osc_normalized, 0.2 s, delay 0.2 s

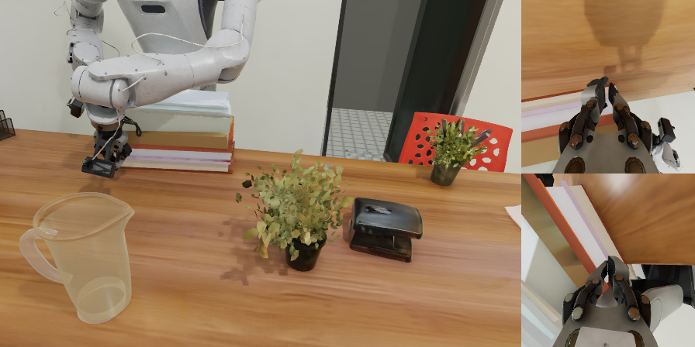R 159 -121 67, 36 60 -71, -43 -57 -70, 0. L 371 -34 45, -27 -19 -94, 10 -98 17, 0. Camera 1110 466 498, -86 -12 -50, -16 99 4

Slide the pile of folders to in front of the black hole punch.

[-0.014, -0.002, 0.004, 0.031, -0.295, 0.249, 1.00, 0.026, -0.121, 0.012, 0.019, -0.085, -0.285, 1.00]
